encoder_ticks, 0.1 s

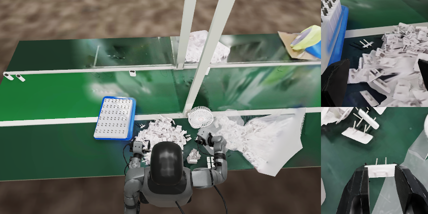R joints -18 -37 0 21 -5 9 69, 272 -204 21, 31 58 -75, 87 -49 -3, 28. L joints 30 9 -2 -46 -5 26 -5, 228 143 104, 93 -13 -34, -13 -99 3, 80. Camera -82 37 1132, 46 0 -89, 2 -100 1
1845,1629,2045,2288,1991,2155,2829,28,2389,2148,2028,1521,1994,2343,1989,80

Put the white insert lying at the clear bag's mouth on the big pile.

1913,1626,2003,2011,2022,2376,2824,16,2389,2148,2028,1521,1994,2343,1989,80
